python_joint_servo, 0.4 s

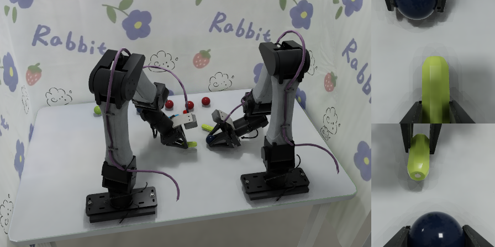R joints -1 103 27 -8 -61 -85, 218 -86 22, 6 87 -48, 100 -6 3, 35. L joints -27 96 40 -21 36 61, 209 13 29, -10 -61 -78, -99 7 8, 17. Camera -660 162 864, 75 -13 -65, -17 -99 0
right.servo_j([-0.009, 1.799, 0.480, -0.142, -1.064, -1.481])
right.gripper.move(0.035)
left.servo_j([-0.466, 1.683, 0.705, -0.361, 0.633, 1.067])
left.gripper.move(0.017)

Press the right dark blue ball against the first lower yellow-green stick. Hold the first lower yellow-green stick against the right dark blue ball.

right.servo_j([0.065, 1.810, 0.416, 0.055, -1.097, -1.310])
right.gripper.move(0.024)
left.servo_j([-0.485, 1.651, 0.655, -0.269, 0.593, 1.030])
left.gripper.move(0.004)
